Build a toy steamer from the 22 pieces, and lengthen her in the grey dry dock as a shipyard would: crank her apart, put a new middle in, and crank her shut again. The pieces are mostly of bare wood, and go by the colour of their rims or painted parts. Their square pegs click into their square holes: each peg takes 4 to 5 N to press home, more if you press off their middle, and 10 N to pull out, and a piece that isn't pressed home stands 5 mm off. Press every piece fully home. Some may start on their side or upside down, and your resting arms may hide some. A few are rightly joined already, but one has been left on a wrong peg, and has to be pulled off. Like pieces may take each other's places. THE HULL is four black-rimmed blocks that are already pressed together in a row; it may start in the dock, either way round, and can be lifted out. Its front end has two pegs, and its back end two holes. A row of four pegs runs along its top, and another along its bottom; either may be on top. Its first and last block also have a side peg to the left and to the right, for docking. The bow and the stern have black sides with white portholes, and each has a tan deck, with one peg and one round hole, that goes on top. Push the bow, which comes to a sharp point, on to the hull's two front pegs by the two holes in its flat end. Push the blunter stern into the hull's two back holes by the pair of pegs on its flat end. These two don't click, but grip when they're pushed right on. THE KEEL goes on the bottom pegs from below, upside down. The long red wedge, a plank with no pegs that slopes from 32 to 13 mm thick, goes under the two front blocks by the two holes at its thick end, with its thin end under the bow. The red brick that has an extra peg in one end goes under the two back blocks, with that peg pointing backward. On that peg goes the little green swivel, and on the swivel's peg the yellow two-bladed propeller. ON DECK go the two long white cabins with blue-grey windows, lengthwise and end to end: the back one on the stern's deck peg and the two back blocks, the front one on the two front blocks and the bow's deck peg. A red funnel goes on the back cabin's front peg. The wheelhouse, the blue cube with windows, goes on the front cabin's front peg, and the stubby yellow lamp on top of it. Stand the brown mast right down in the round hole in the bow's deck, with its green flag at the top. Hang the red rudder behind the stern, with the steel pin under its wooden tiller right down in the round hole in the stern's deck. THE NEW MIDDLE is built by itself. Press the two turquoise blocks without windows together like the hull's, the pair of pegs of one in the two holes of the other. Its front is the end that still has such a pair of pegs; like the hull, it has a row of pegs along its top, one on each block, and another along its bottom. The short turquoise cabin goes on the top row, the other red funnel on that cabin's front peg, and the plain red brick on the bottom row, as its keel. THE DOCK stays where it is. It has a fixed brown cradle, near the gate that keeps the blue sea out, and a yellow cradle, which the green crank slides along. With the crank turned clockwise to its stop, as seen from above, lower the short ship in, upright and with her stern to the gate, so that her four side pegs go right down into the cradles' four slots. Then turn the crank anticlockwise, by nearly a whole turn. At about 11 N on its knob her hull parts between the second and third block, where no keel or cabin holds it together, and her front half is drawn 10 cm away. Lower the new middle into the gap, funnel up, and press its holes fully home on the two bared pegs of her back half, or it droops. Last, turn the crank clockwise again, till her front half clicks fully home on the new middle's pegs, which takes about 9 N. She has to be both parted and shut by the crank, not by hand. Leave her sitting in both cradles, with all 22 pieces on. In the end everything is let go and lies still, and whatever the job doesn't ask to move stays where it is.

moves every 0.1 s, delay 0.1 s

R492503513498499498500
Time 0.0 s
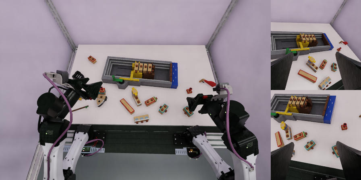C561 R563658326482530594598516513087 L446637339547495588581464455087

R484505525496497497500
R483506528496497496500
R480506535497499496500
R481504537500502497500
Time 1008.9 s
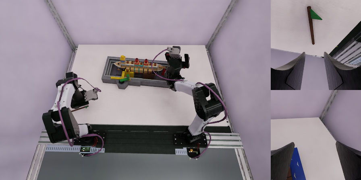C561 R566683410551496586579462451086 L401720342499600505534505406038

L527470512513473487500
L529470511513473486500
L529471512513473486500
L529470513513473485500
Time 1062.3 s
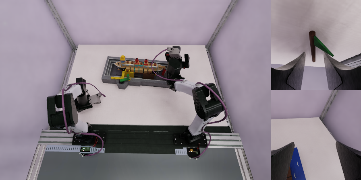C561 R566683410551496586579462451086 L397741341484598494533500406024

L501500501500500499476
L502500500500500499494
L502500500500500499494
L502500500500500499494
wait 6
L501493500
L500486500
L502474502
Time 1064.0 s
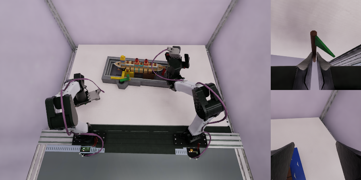C561 R566683410551496586579462451086 L398730347488599499534503406007

L533473524505499481494
L533482520504499481494
L535485521503499480494
L536484524505498479494
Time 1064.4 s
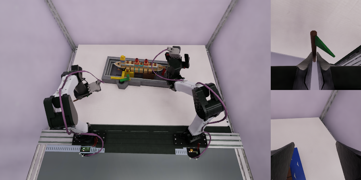C561 R566683410551496586579462451086 L406723356504600505534504406007

L535484524505498481494
L536482527506498480494
L537482528506499479494
L535482526506499480494
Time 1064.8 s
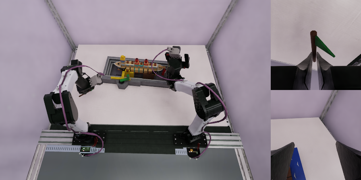C561 R566683410551496586579462451086 L414719365521597511535503406007

L536480528507498479494
L538479529507498478494
L537479529507499479494
L538479531508499479494
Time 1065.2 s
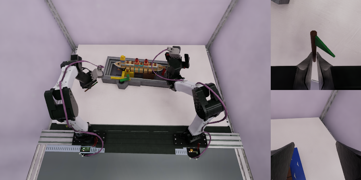C561 R566683410551496586579462451086 L423714374537591517537503407007

L539478532508499478494
L536477532508499479494
L537475535509499478494
L538474537510499477494
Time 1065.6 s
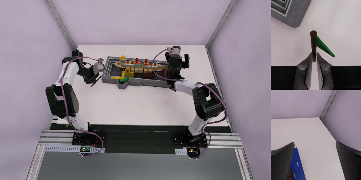C561 R566683410551496586579462451086 L431710382551583522538501407007

L537474534510499478494
L538472536511499478494
L539471537511499477494
L537470536511500478494
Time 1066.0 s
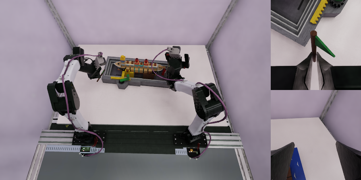C561 R566683410551496586579462451086 L439706391564571528540500408007

L537469538511500477494
L538467539511500477494
L536467537511500478494
L537465538512501477494
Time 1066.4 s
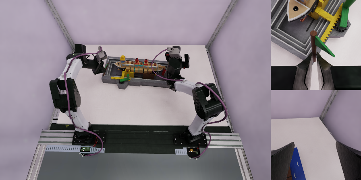C561 R566683410551496586579462451086 L447702400575557534542499409007

L536464537513501477494
L532465534512501479494
L530468529511502481494
L527472523509502483494
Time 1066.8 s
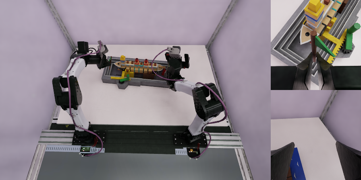C561 R566683410551496586579462451086 L455695410582541539543500410007

L524476519508502485494
L521480515506502487494
L516484509505502490494
L514487506504503492494
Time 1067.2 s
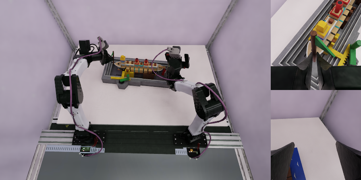C561 R566683410551496586579462451086 L459691416586529542544500410007

L513488504504503493494
L513489504504503493494
L514490504503502494494
L513491504503502494494
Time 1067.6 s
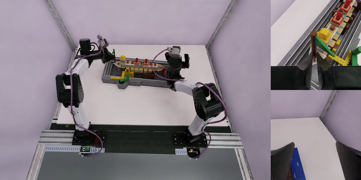C561 R566683410551496586579462451086 L461689418587524542544500410007

L512492503503502495494
L510493502503502495494
L508494500502502496494
L507495498502502497494
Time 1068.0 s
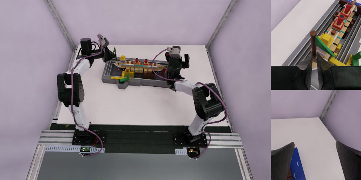C561 R566683410551496586579462451086 L462688420588521543544499410007

L507495497502502498494
L506496496502502498494
L506497496501502498494
L506496496501502498494
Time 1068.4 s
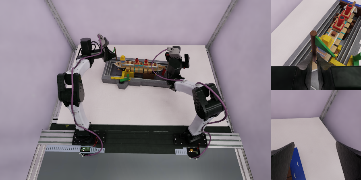C561 R566683410551496586579462451086 L463688420588520543544499410007

L506495496501502499494
L506495496502502499494
L506495496502502499494
L506495497502502499494
L506495496502502499494
L506495496502502499494
L506495496502502499494
L506495496502502499494
L506495497502502499494
L506495497502502499494
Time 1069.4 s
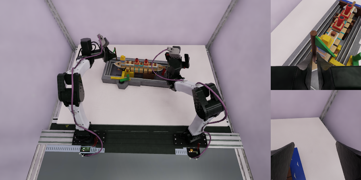C561 R566683410551496586579462451086 L463688420588520542544499410007

L504495498
L502495498
L501495498
L501496498
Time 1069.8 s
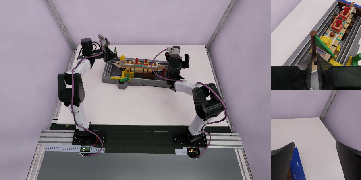C561 R566683410551496586579462451086 L464688419589520542543499410007

L501495498
L501495498
L501495498
L501495498
L501495498
L501495498
L501495499
L500495499
L500495499
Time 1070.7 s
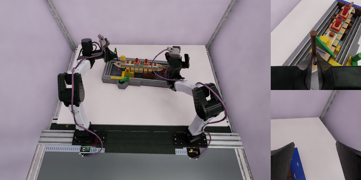C561 R566683410551496586579462451086 L464688419589519541542499409007

L500495499
L500496499
L501504499
L501512499
L502517499502501500494
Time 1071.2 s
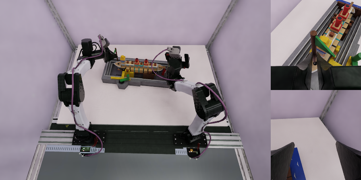C561 R566683410551496586579462451086 L464689419589519541542499409007

L502517500503502500494
L502511502503502500494
L501509502
L501508503
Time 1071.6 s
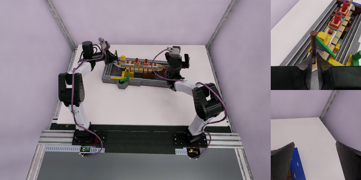C561 R566683410551496586579462451086 L465691418590518541541501409007

L500510503
L500510502
L500511502
L500511502
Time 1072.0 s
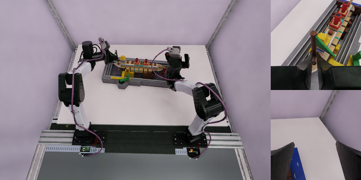C561 R566683410551496586579462451086 L465691418590517540541502409007

L500511503
L500511503
L500511503
L500511503
L500511503
L500510502
L500505501
hold
